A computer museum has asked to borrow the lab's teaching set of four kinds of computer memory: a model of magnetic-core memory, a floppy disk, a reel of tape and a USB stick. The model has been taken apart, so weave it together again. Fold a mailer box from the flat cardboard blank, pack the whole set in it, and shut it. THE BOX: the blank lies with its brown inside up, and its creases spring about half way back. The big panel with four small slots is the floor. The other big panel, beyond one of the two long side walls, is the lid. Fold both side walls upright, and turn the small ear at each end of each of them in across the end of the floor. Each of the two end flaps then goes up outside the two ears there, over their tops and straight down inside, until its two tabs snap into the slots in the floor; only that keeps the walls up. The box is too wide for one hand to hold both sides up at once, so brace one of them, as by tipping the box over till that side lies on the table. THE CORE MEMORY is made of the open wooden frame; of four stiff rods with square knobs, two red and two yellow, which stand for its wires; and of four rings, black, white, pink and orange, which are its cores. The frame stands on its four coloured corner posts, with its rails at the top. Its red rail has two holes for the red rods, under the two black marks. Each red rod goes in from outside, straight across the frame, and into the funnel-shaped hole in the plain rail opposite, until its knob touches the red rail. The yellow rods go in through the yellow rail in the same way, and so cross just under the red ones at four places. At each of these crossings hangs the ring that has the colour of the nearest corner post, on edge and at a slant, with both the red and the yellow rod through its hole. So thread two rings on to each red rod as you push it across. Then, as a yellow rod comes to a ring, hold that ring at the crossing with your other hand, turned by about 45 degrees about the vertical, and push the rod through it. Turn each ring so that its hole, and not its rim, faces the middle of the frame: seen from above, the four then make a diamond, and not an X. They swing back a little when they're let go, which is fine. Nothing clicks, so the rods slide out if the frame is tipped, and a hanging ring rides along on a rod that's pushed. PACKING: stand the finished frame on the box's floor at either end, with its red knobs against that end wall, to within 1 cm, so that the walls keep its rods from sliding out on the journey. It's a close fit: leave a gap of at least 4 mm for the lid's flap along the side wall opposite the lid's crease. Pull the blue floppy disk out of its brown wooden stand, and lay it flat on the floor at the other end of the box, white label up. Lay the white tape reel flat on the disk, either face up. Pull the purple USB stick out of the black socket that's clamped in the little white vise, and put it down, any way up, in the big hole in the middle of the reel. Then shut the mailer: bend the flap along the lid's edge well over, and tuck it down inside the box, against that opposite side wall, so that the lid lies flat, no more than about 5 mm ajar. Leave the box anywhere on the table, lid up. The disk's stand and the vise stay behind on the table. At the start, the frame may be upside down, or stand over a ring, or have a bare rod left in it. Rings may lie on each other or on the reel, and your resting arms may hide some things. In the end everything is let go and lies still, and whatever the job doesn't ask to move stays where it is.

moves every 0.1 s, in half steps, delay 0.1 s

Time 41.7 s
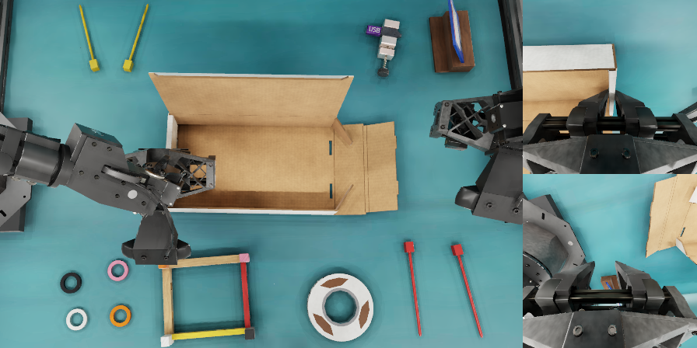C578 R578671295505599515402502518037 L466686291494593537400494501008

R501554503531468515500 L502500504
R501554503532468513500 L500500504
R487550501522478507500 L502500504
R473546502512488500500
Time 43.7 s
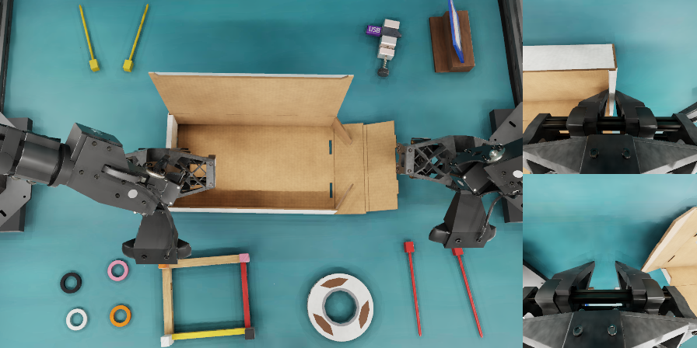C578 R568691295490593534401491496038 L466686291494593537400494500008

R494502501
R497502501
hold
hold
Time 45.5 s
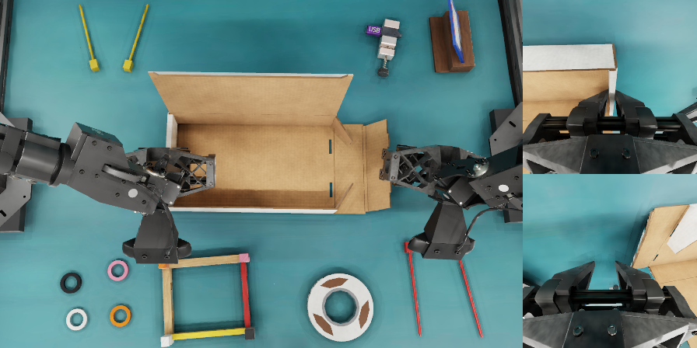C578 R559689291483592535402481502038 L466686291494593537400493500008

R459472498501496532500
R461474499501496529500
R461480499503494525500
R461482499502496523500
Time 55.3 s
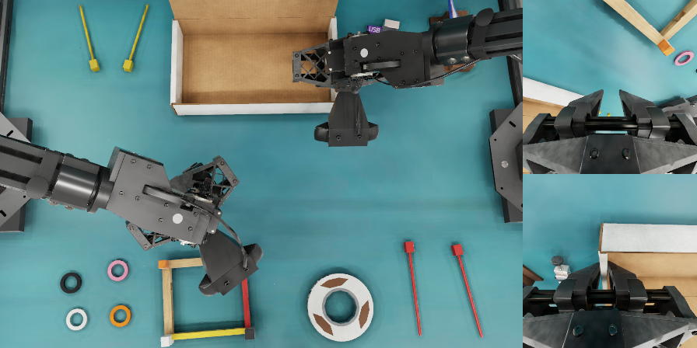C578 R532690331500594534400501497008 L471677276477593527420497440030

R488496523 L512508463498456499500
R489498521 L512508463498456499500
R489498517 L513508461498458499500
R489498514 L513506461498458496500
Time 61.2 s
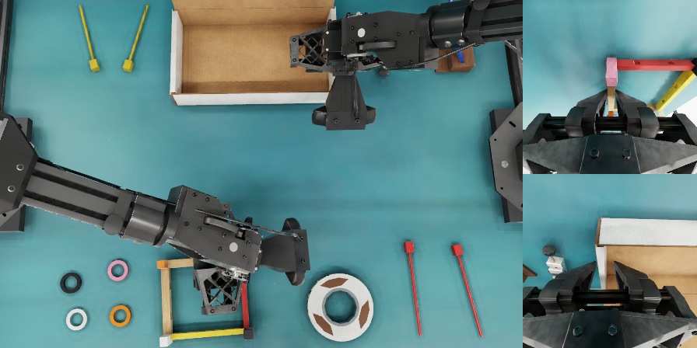C578 R531687337500594534400501497032 L478690251469595497508500400011

R489432469492514528500 L525438513493496470490
R487462456489518536500 L527454522491496459490
R493480448486518536500 L527464529490496453490
R495486445484518537500 L531468536489494450490
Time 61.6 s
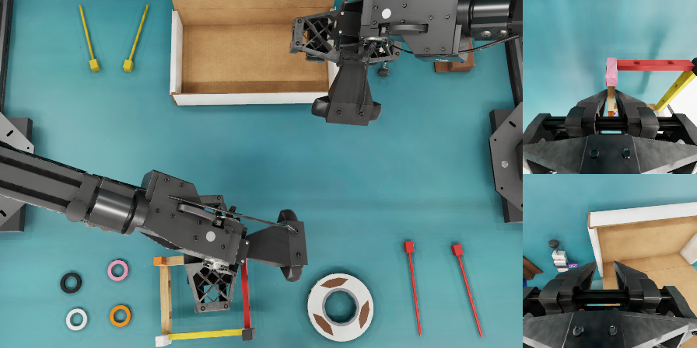C578 R528676332488595530401486505032 L480682253484598494508495400011

R495488445482520536500 L531468536491494451490
R495488445480520535500 L529470537493494451490
R495490445480520535500 L527470536493496451490
R495490445480522535500 L530470535496496450490
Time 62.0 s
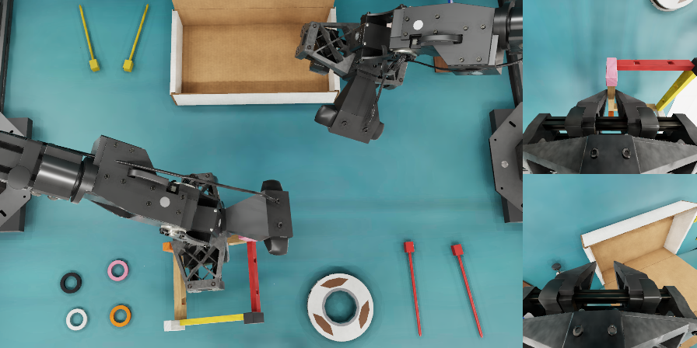C578 R526674324470593523408466519032 L485679258512599488507487401011

R495488445479522534500 L531470536496496450490
R494490442477520533500 L531470536498496451490
R493490444474520533500 L530470538498496451490
R493490444474520533500 L532468539501496451490
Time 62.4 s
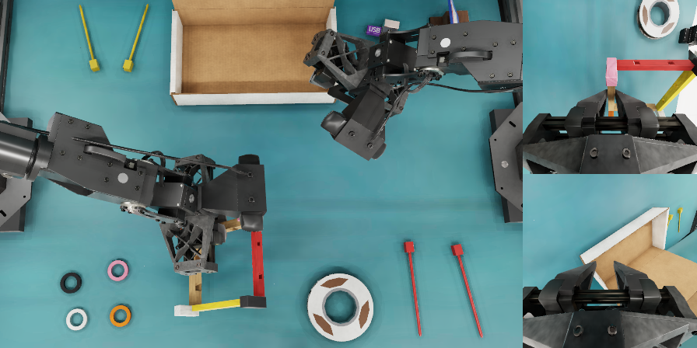C578 R524671315454587517420451535032 L489675263540591487504484401011

R493488444472522532500 L532468539502496449490
R494490442473520531500 L531470541503496450490
R495492440472520529500 L530468543505496451490
R495490440469518530500 L531466544505494451490
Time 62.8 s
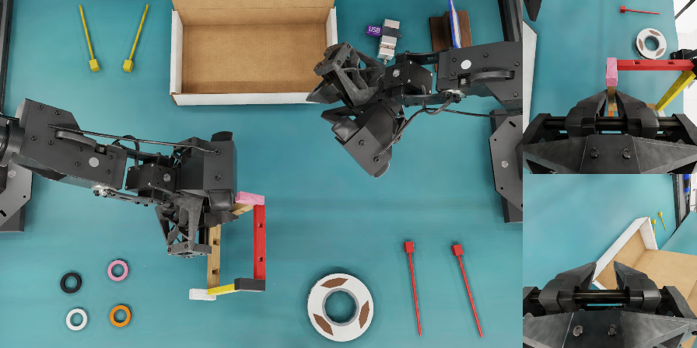C578 R521668305439579511437444553032 L494670269564576489500485401011

R494490442470518528500 L531466544505494451490
R494490442468518527500 L530466543508494450490
R493488441467518526500 L530466545509494452490
R495490437465518525500 L529470544510494454490
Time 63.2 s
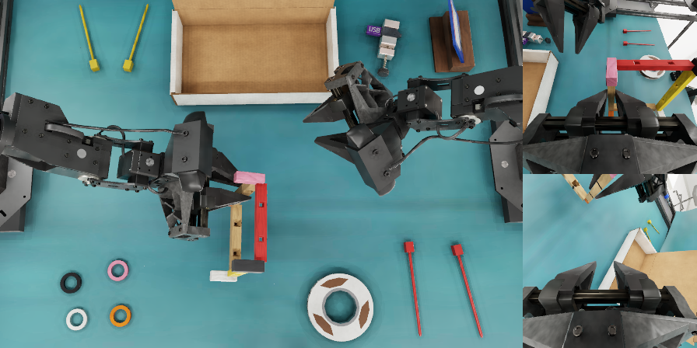C578 R519665296427568504453445569032 L498665275583555493498489401011

R495490437465520525500 L528472546512492455490
R495490437465518525500 L524478541510494461490
R494490439463518524500 L519482533508494469490
R495496440463516521500 L514488526507494478490
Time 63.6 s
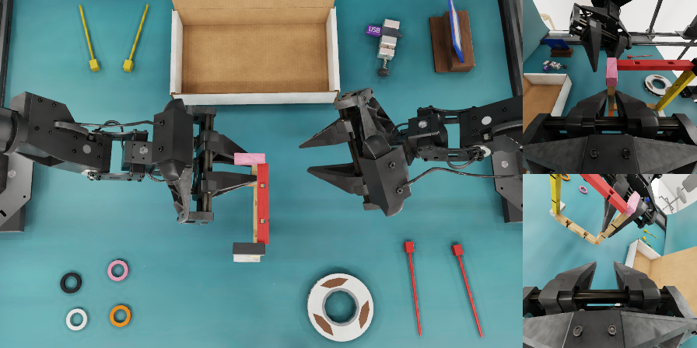C578 R516661284417555500470454584032 L503660281594533498499496400011

R495498437463516521500 L509492523505496484490
R495498437464514520500 L508496517502496489490
R496496436464514520500 L505498518503496492490
R496498443467512519500 L505498515502496494490
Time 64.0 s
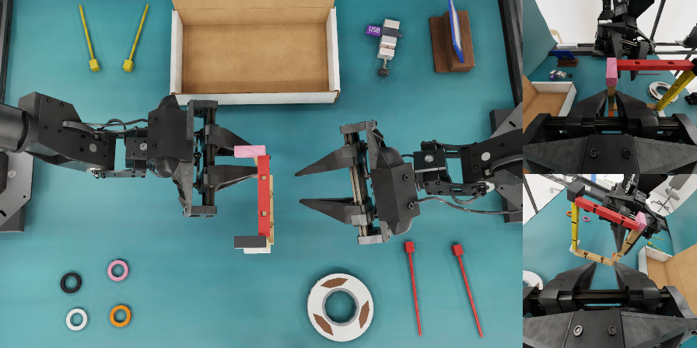C578 R514658273409542497484472595032 L504658283597524500500499400011

R496498450472510518500 L504498512502498494490
R497498460477510514500 L502500511
R498500477486506508500 L501500513
R497498479489504507500 L501502510
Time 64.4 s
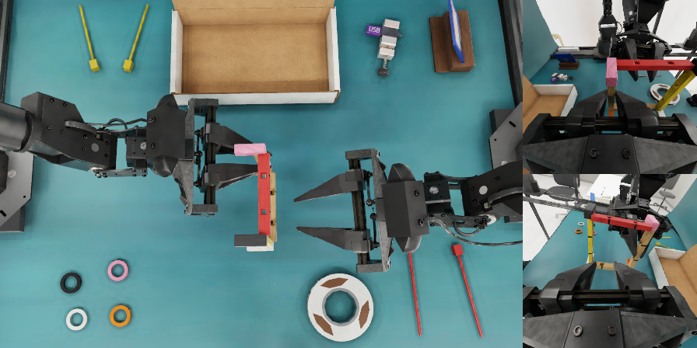C578 R513657265406533497492486599032 L505658284598522500500500400011

R495496482487504509500 L501502510
R495494478487504509500 L501502510
R497496479489504507500 L501500506
R496494481490504508500
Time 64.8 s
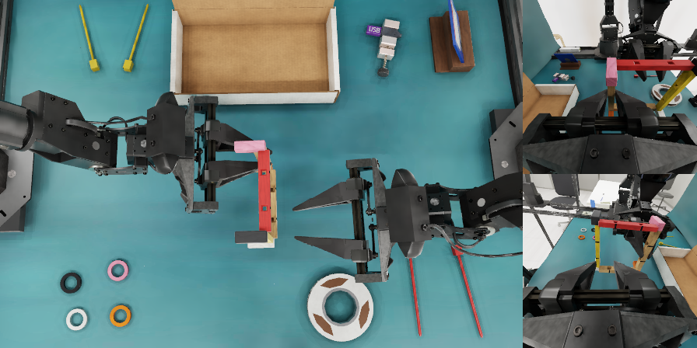C578 R513657262404529497495493600032 L505658285598521501501500400011

R496496481490504508500
R496496481491504506500
R497498486492502505500
R498498492
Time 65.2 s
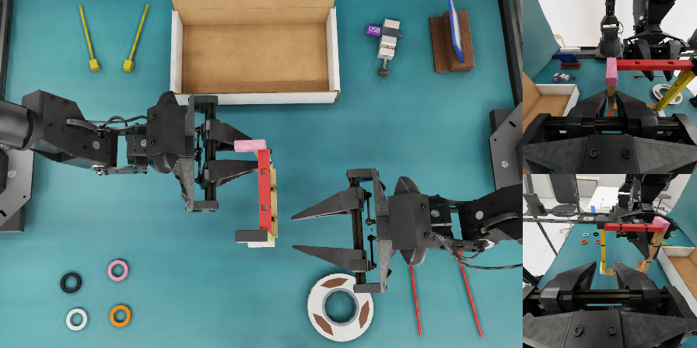C578 R512656260403525498497498600032 L505658285598521501501500400011

hold
hold
hold
R500500496
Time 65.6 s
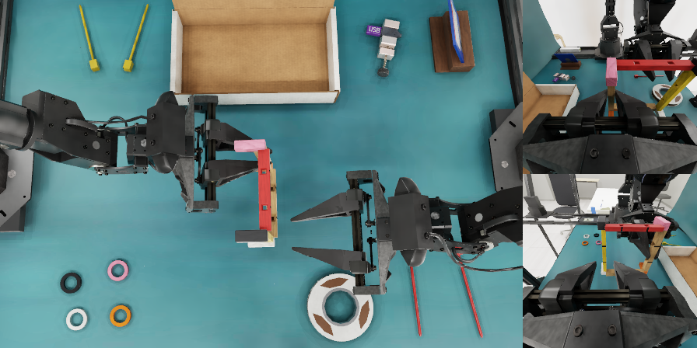C578 R512656259403525498498499600032 L505658285598521501501500400011

hold
hold
hold
hold
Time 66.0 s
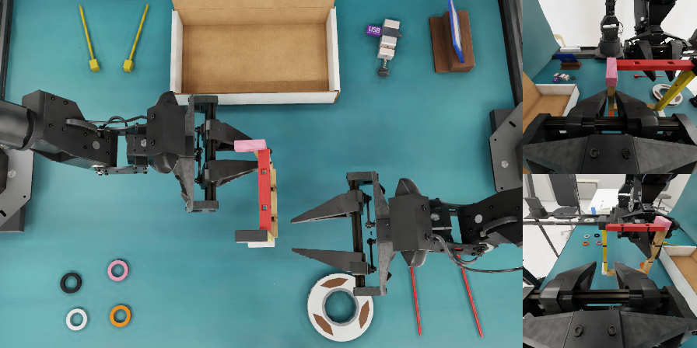C578 R512656259403524498498499600032 L505658285598521501501500400011

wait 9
R481504500
R468508498503500499500
R469506504
R470506510
R471502508
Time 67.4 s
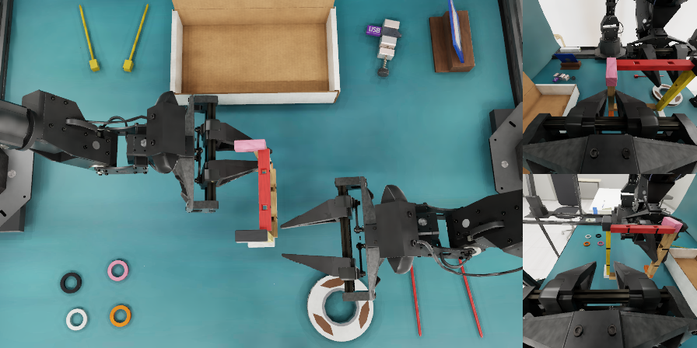C578 R508657257403524497496498600032 L505658285598521501501500400011

R473502509
R482500510
R483500508
R483502508
